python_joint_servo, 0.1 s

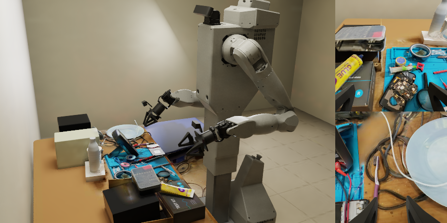R joints 22 -5 14 126 -32 -51 -35, 438 -130 113, 72 3 -70, -10 -98 -15, 35. L joints -36 10 24 -128 17 25 13, 410 395 187, 95 0 -32, 0 -100 1, 89. Camera 966 1697 884, -32 -88 -34, -94 34 0
right.servo_j([0.378, -0.087, 0.245, 2.202, -0.556, -0.884, -0.618])
right.gripper.move(0.035)
left.servo_j([-0.623, 0.176, 0.414, -2.238, 0.305, 0.444, 0.226])
left.gripper.move(0.089)

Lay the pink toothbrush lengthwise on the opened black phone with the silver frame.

right.servo_j([0.357, -0.091, 0.306, 2.127, -0.533, -0.806, -0.632])
right.gripper.move(0.027)
left.servo_j([-0.645, 0.196, 0.485, -2.227, 0.346, 0.433, 0.273])
